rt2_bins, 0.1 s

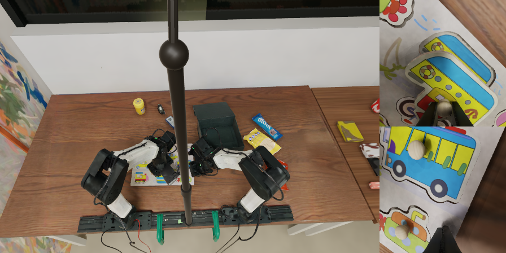R 206 -37 20, 10 42 -90, 29 -88 -38, 0. L 207 106 44, 0 -1 -100, -64 77 -1, 12. Camera -199 1 997, 56 -3 -82, -5 -100 0

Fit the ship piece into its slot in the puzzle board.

0 128 128 128 128 128 128 255 128 128 128 128 128 128 255
